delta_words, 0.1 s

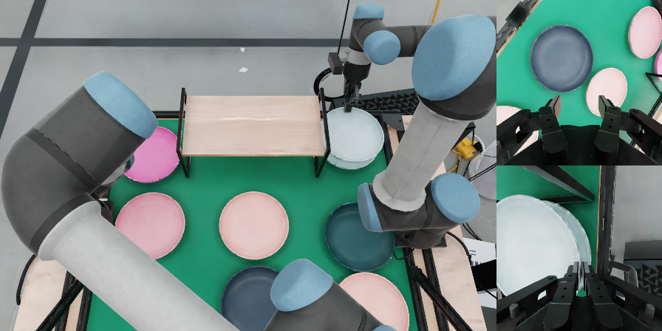R 321 939 658, 0 92 -39, 0 39 92, 6. L 103 780 66, -27 91 32, -58 -42 70, 51. Camera 1018, 1 90 43, 100 -1 0

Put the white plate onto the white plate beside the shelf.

R down 19 tipaway 2 close 6 L right 0 open 1
